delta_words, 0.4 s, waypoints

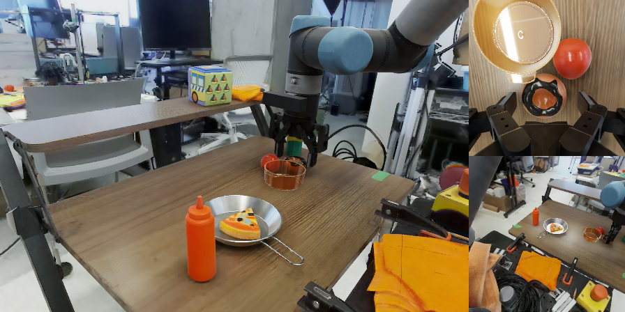R 151 274 688, 0 100 1, -72 0 69, 77. Camera 302, 2 37 93, 100 -4 0

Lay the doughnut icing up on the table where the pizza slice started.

R right 2 down 6 near 3 tipnear 1 close 40
